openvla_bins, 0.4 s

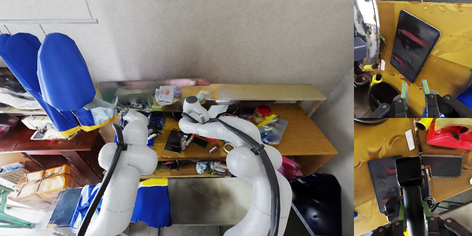R 79 87 1166, -1 56 83, 94 28 -18, 32. L -123 114 1235, 60 43 67, -75 59 30, 29. Camera 1087, -1 -70 -72

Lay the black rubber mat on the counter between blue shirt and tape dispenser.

95 120 159 128 126 127 0 108 150 94 128 128 128 87
